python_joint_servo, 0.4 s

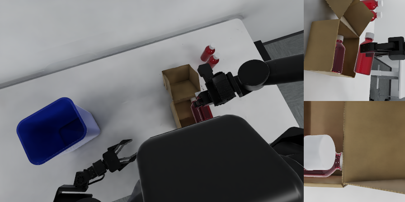R joints 70 -114 -33 -135 -149 17 -52, 229 -224 143, -8 6 -100, 1 -100 -6, 51. L joints 64 33 10 -130 8 -16 -53, 132 134 183, 24 -92 -31, -97 -26 0, 50. Camera 154 46 859, 21 -6 -97, -28 -96 0
right.servo_j([1.220, -1.997, -0.574, -2.348, -2.594, 0.302, -0.913])
right.gripper.move(0.051)
left.servo_j([1.114, 0.579, 0.173, -2.262, 0.143, -0.283, -0.930])
left.gripper.move(0.050)

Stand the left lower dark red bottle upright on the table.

right.servo_j([1.021, -1.256, -0.534, -2.376, -1.972, 0.717, -0.869])
right.gripper.move(0.041)
